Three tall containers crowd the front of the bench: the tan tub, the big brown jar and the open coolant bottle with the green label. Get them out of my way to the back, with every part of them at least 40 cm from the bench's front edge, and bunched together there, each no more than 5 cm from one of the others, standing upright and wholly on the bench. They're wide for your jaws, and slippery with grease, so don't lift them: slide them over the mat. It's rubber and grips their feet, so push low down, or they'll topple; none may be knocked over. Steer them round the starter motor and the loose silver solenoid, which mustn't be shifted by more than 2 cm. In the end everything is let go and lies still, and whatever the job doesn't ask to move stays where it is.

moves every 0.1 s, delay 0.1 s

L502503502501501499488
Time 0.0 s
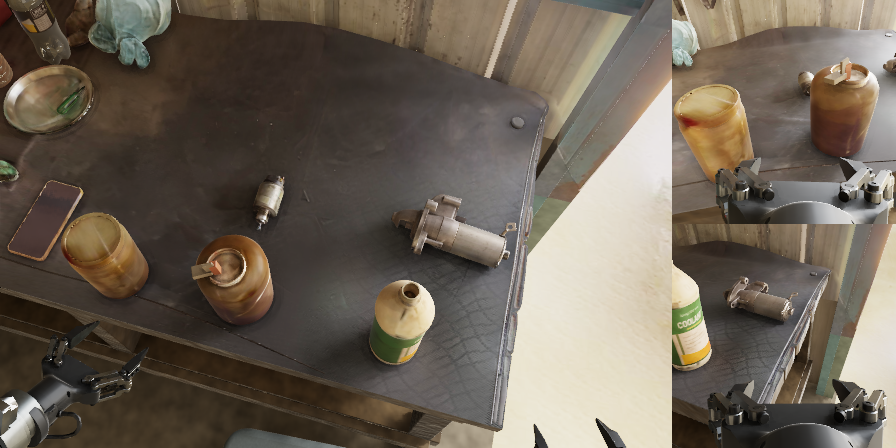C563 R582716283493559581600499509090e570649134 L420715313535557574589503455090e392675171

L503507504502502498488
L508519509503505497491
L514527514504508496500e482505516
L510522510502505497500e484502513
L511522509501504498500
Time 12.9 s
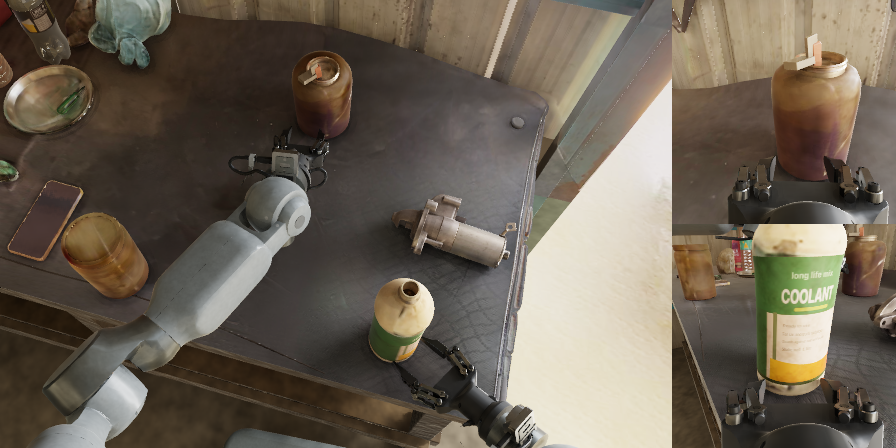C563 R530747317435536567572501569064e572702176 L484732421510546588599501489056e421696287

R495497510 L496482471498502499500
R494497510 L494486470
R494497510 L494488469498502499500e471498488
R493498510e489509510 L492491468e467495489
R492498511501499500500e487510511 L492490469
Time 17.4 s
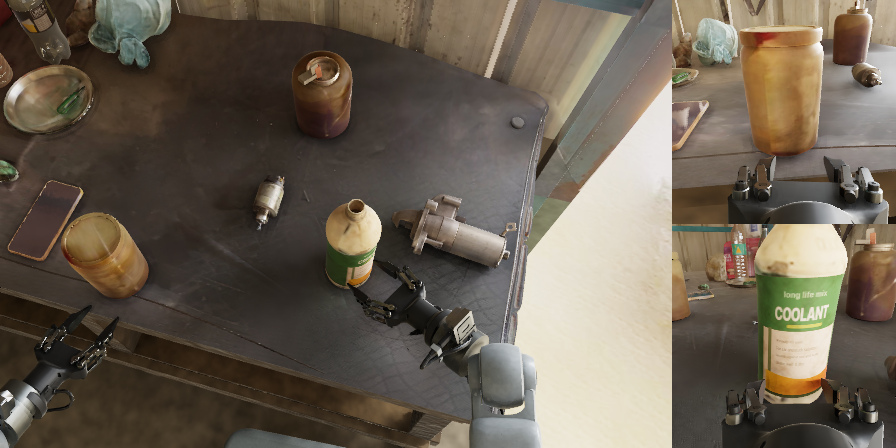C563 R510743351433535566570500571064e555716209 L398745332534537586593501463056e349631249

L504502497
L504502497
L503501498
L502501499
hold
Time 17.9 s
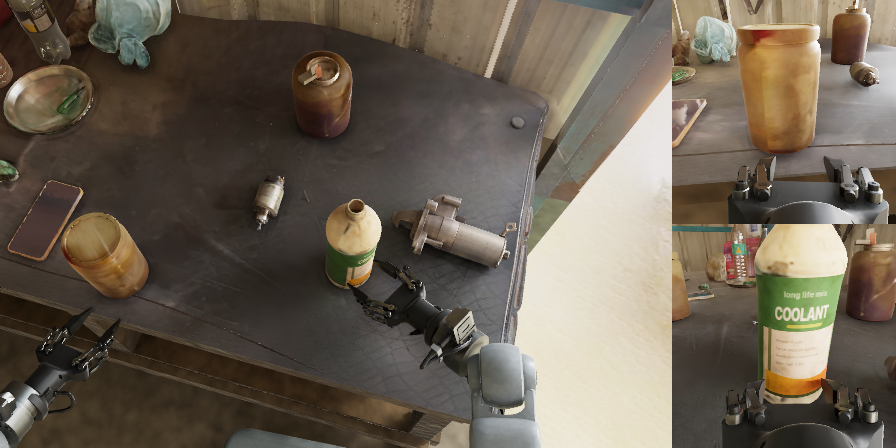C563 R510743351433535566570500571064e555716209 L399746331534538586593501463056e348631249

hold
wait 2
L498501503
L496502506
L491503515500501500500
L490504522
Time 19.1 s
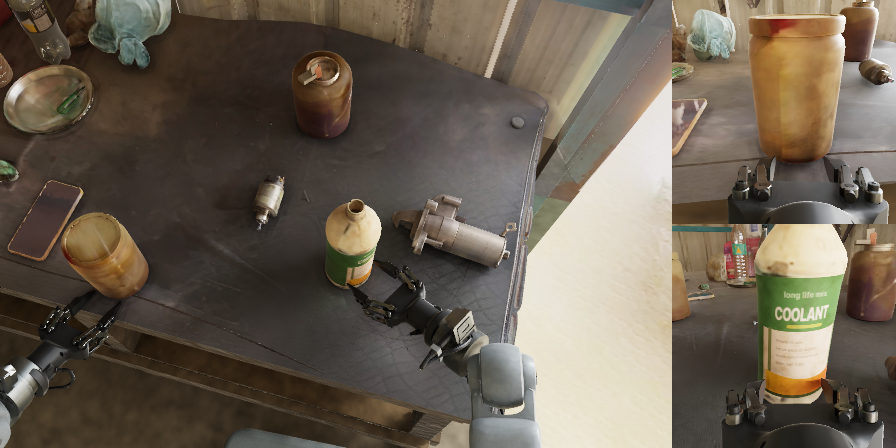C563 R510743351433535566570500571064e555716209 L397749341536539585592500461056e348636246

L502498511
L501497511
L503496512501501500500
L504496512
L505496513501502500500
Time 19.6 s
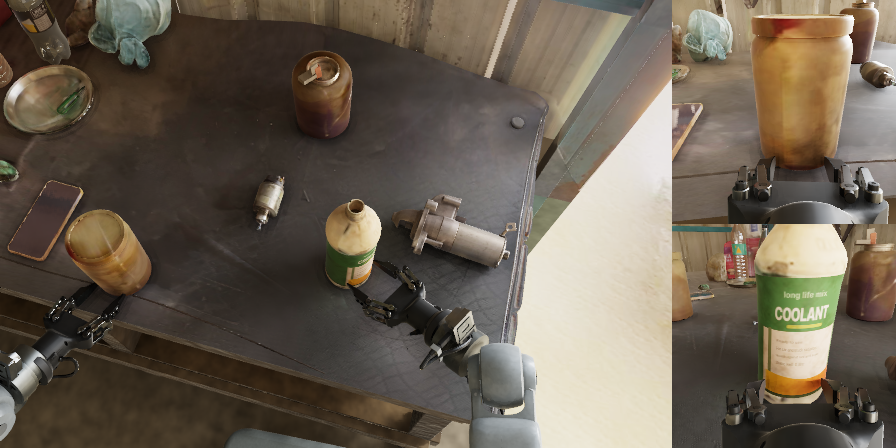C563 R510743351433535566570500571064e555716209 L398749345538539584591499459056e349640245

L505496514
L504496515e501513491
L505496515502501500500e502516490
L505496515502502499500
L505497517
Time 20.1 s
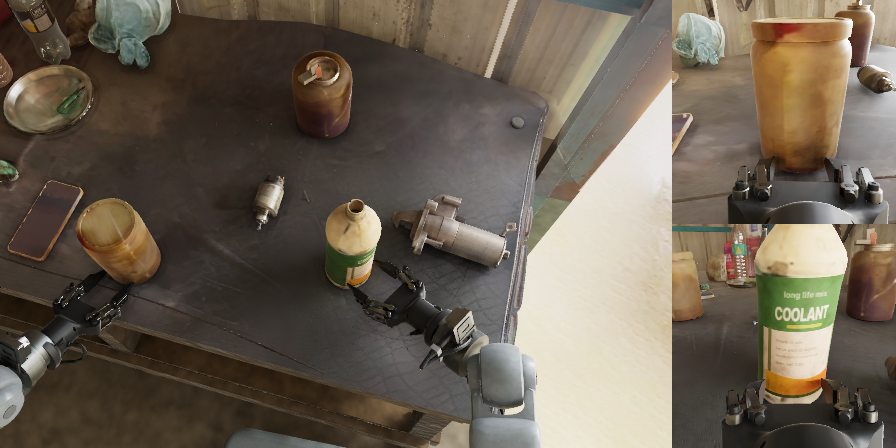C563 R510743351433535566570500571064e555716209 L402748351541538583590499456057e349645242

L505496519501501500500
L505496519501501500500
L506496519501502500500
L506496520
L506495520502501499500
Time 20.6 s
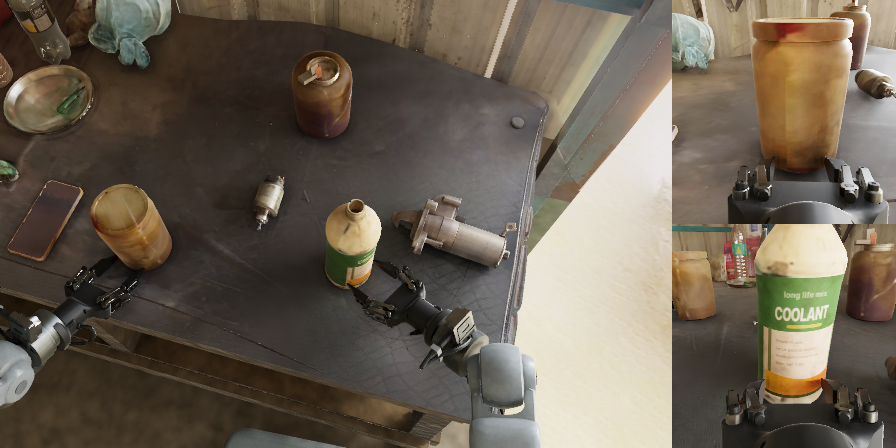C563 R510743351433535566570500571064e555716209 L406748359544538582588499453057e351653241

L506496519
L506497519501501500500
L507496519501502500500
L507496519
L507497519501501500500e508519502
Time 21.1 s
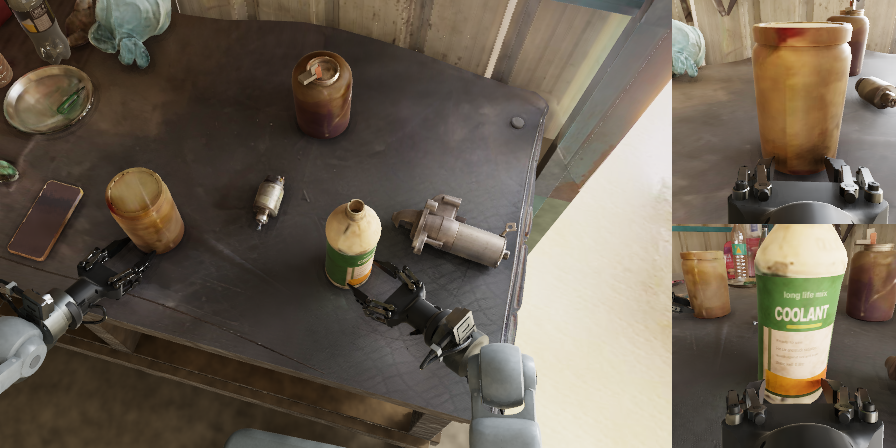C563 R510743351433535566570500571064e555716209 L410747367546537581587499450057e354661243

L508497518e509519503
L507496518501501499500
L507497518
L507497518
L508498517501501500500
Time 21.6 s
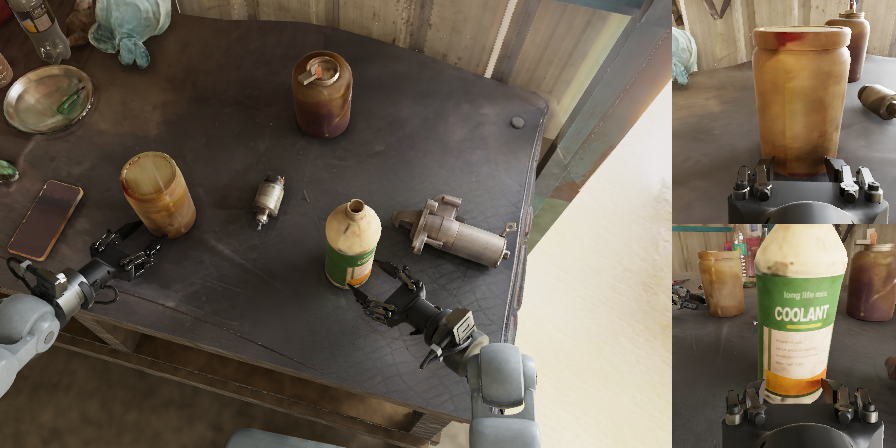C563 R510743351433535566570500571064e555716209 L415746375548536580586499449057e358669245

L509499517
L508499517
L508500516
L508499517500501500500
L509498517
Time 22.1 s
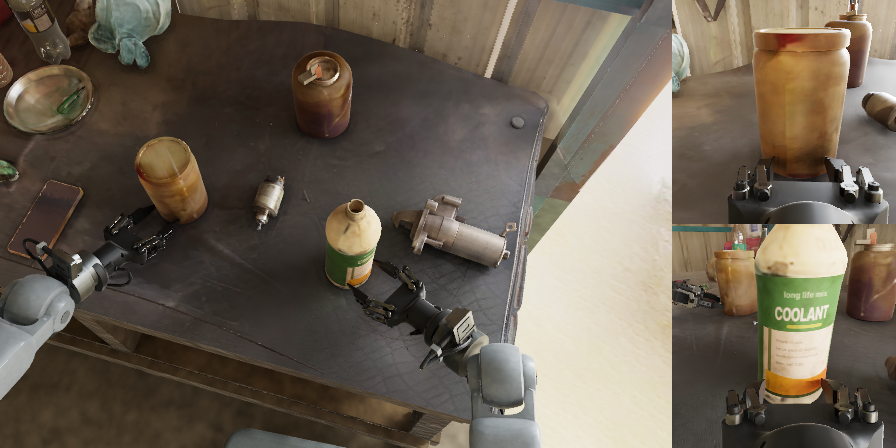C563 R510743351433535566570500571064e555716209 L420746383550535579585500447057e362675250

L508498517
L509499516
L509499516500501499500
L510499516
L509499517e513512510
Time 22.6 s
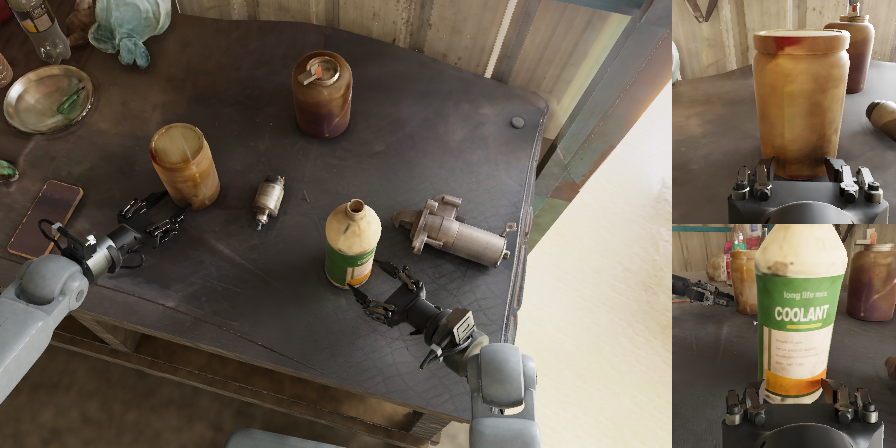C563 R510743351433535566570500571064e555716209 L424745391551535579584499446057e367679255

L510498517e513512510
L509498517
L509498517
L509498516
L509499516
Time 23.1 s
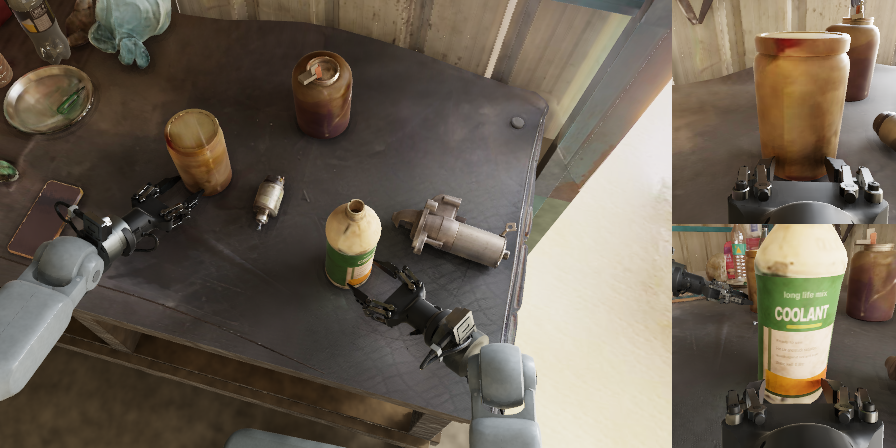C563 R510743351433535566570500571064e555716209 L430745399551535578584499446057e373684261

L509499516500501500500
L510500516
L509500516
L510500515
L509500515
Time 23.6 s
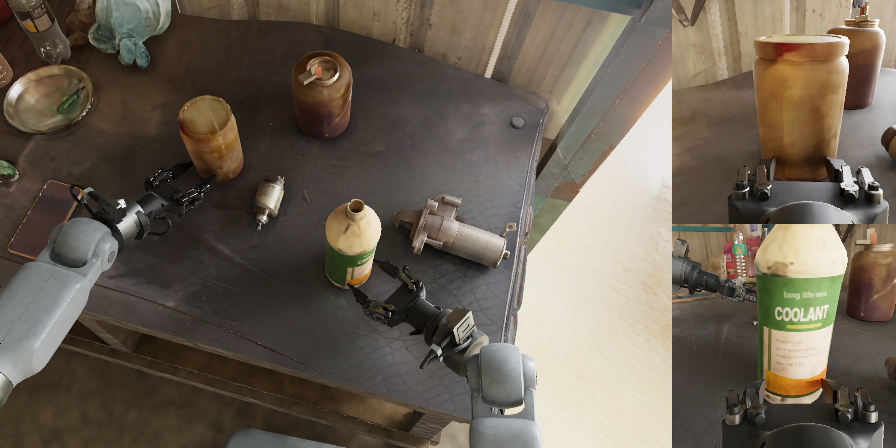C563 R510743351433535566570500571064e555716209 L435744407552535578583499445057e378686268

L510500516
L510500516
L510500516
L510500515e516506511
L510500515500499500500e516506511
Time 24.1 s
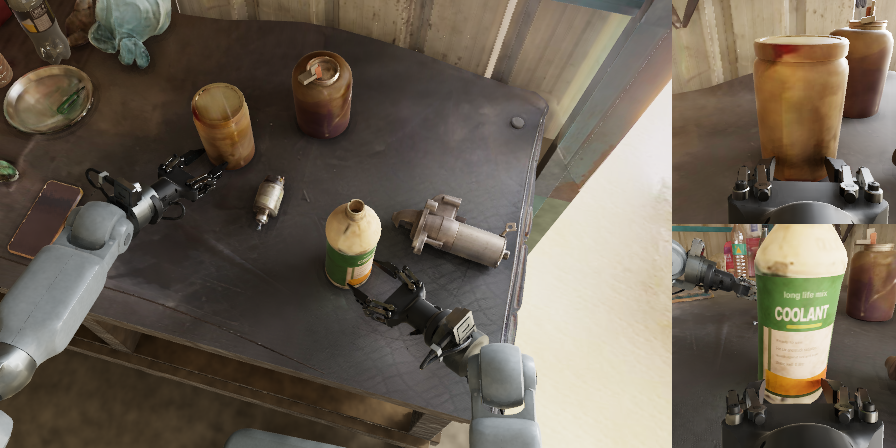C563 R510743351433535566570500571064e555716209 L440744414552535578583500445057e385687274

L510500515
L510500516
L509500516
L509499516
L509500516500499500500
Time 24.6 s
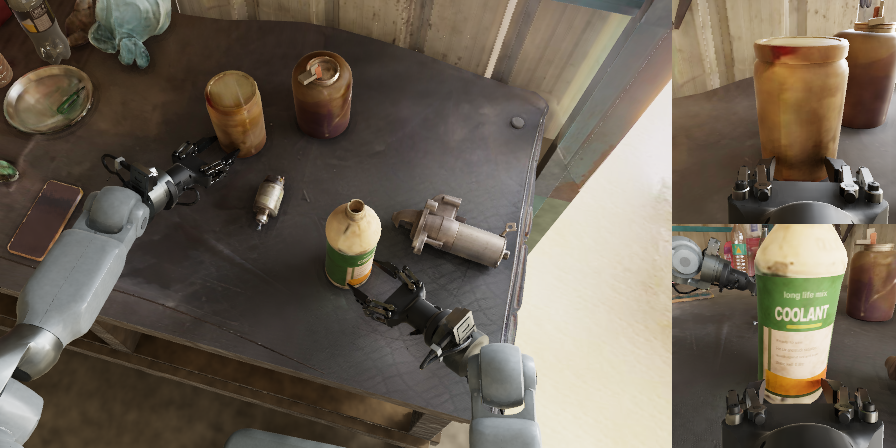C563 R510743351433535566570500571064e555716209 L446743422551535578584499445057e392689281

L510500516
L510500515
L505500509500499500500
L504500508
L504500509
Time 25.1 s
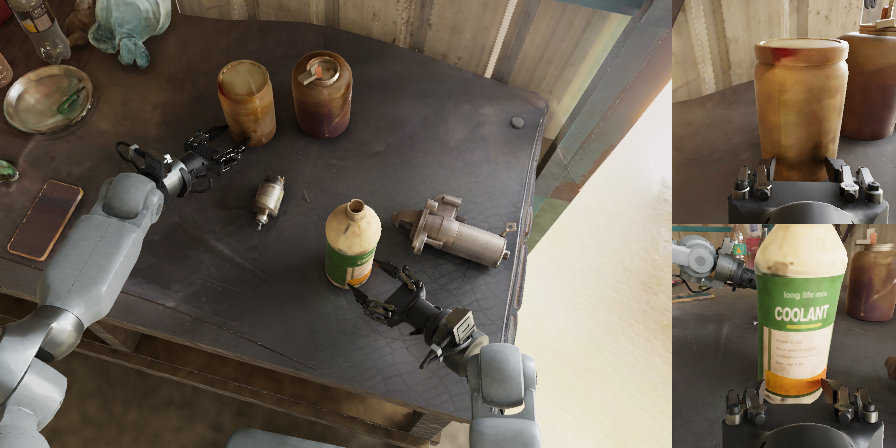C563 R510743351433535566570500571064e555716209 L450743428551535579584499446057e399688287

L505500509
L503501506
L503501505
L503501505499499500500
L504500505
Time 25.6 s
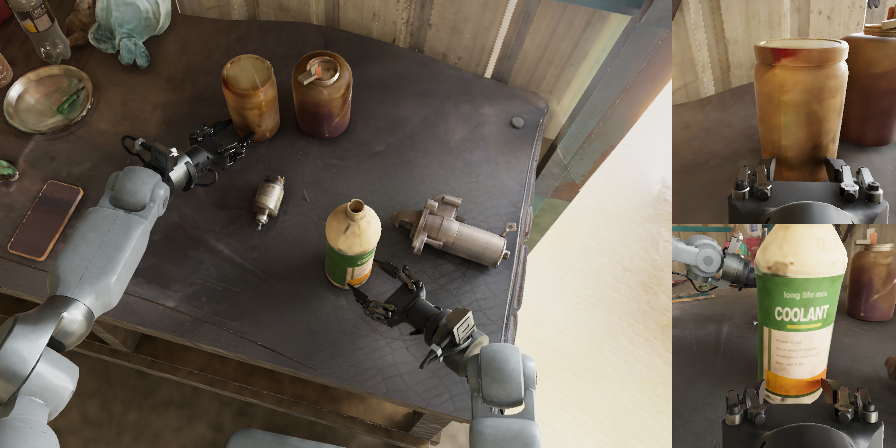C563 R510743351433535566570500571064e555716209 L452743431550535579585499447057e402687290

L504500506
L504500506
L502500503
hold
hold
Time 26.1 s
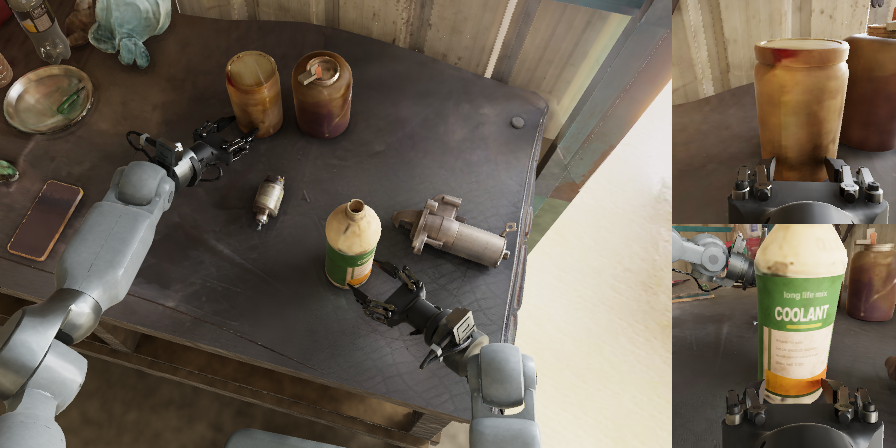C563 R510743351433535566570500571064e555716209 L454743434550536579585499447057e405686292

hold
R503499498500500501525 L499496495500500500508
R505499495500500501525 L499492491500501500508
R512499491500501500517 L497483482501503500505
R517498488499501499505 L496476475501504501500
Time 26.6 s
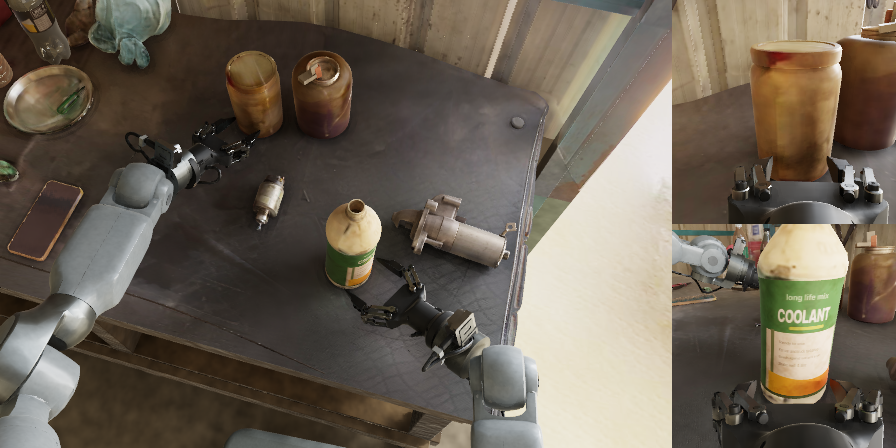C563 R511742349432534565570501572086e555715208 L454741430551536578584499446063e401687289

R516499489 L497478477501503501500
R517498489 L503478476501503499500
R518497486 L503480471501503499500
R521496485 L501479469501503500500
R520495485 L505481467502503500500
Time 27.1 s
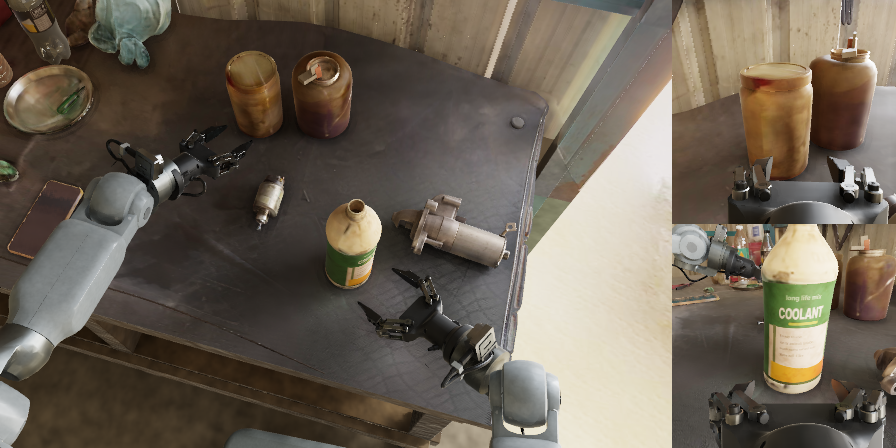C563 R517740343433534565570501572088e558714202 L452732417555536576581499442064e388687278

R520495485 L509484466502502499500
R520495485 L510488464e485505470
R514498491 L507491479e493505482
R513497492 L508492479502501499500
R515494489 L507494472
